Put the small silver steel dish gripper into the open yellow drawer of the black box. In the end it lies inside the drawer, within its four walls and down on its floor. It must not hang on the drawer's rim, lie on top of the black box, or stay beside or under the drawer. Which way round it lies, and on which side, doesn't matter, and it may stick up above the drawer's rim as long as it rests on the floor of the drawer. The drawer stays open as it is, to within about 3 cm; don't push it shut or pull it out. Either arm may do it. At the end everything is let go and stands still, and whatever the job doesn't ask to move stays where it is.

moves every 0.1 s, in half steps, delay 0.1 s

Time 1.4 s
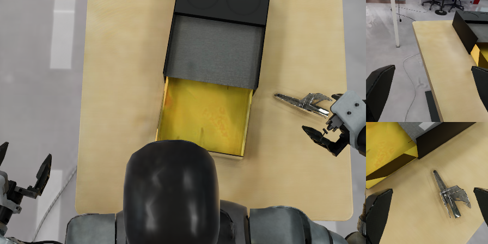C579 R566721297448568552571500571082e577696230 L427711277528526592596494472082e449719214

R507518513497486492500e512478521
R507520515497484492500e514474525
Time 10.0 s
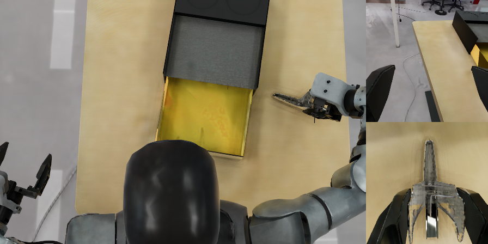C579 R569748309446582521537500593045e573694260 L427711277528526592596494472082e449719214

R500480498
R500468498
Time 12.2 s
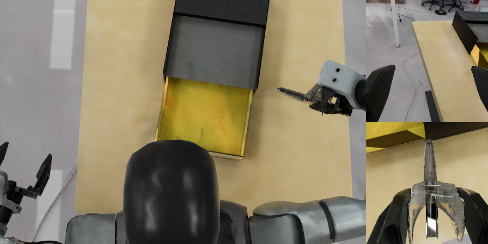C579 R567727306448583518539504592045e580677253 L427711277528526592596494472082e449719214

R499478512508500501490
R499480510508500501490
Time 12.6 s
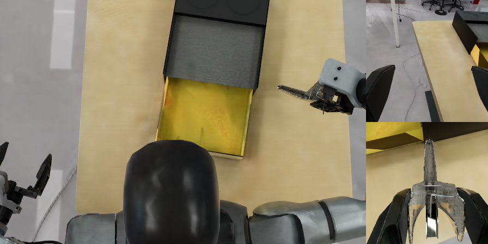C579 R567725307447583520539503592045e580677253 L427711277528526592596494472082e449719214

R500494504
hold
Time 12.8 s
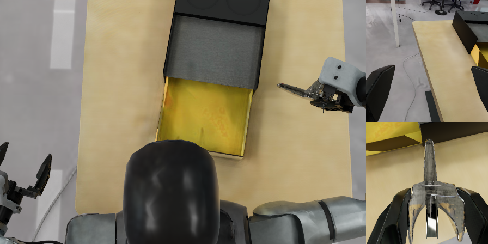C579 R566724308447582520538502592045e580677253 L427711277528526592596494472082e449719214

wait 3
R488500499
R476502498
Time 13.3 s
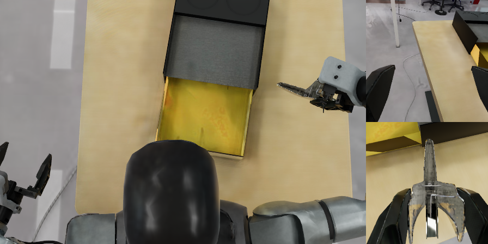C579 R566724308447582521538501592045e580676253 L427711277528526592596494472082e449719214

R465502495
R463504495
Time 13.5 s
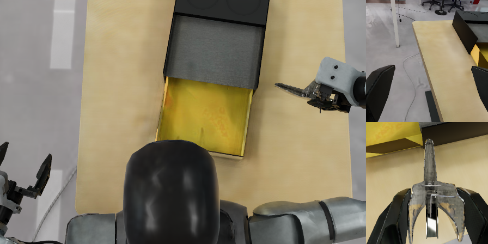C579 R564724308447583521538501593045e580676253 L427711277528526592596494472082e449719214

R465502495
R465504495
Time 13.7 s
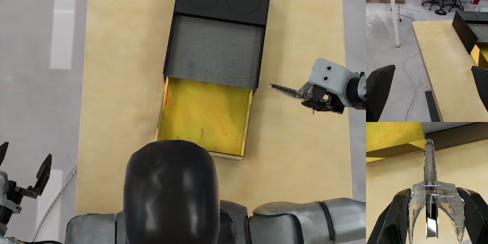C579 R561724307447583521538501593045e580675252 L427711277528526592596494472082e449719214

R478504496
R478504496
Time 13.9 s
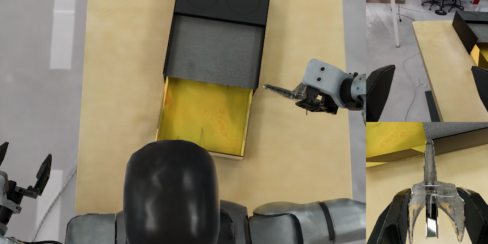C579 R558724307447582520538501593045e580674252 L427711277528526592596494472082e449719214

R474504496
R467504495
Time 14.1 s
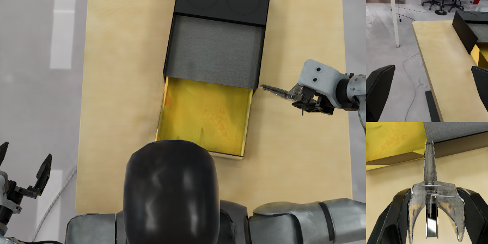C579 R557724307447582521538501592045e580674252 L427711277528526592596494472082e449719214

R465504495
R467504495
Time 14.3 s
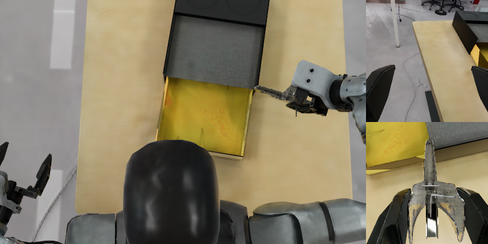C579 R554724306447582521538501593045e580674252 L427711277528526592596494472082e449719214

R465504495
R465504495
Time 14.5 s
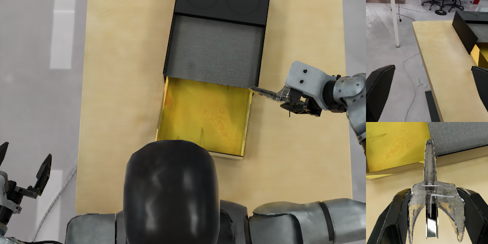C579 R551724306447582521538501592045e580673252 L427711277528526592596494472082e449719214

R465504495
R465506493
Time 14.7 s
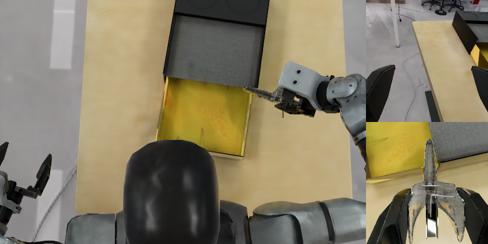C579 R549724306448583521538501592045e580673252 L427711277528526592596494472082e449719214

R465508491
R463508491
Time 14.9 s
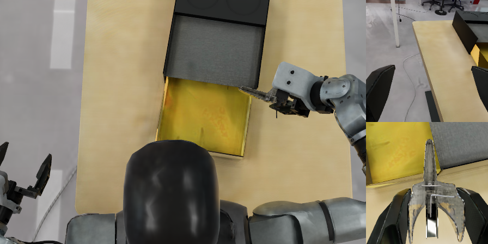C579 R545724306448583522538500592045e580674253 L427711277528526592596494472082e449719214

R463510491
R463510491
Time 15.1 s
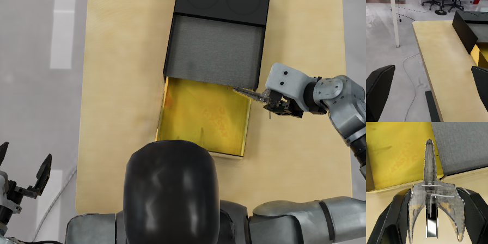C579 R542724305448582522538500592045e580674253 L427711277528526592596494472082e449719214

R465510491
R465510491
